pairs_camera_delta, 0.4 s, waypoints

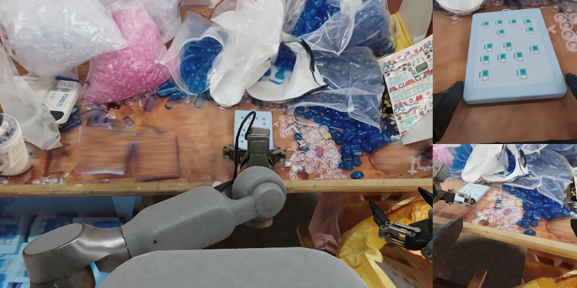R 328 94 809, -27 -56 78, 96 -23 17, 100. L 91 6 1073, 4 -25 97, 100 6 -3, 96. Camera 864, 1 -61 -79

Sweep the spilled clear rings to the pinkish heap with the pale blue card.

L: position x=-10 y=+2 z=+1 rotation rx=-0.3 ry=+0.4 rz=+0.0 grip=-11
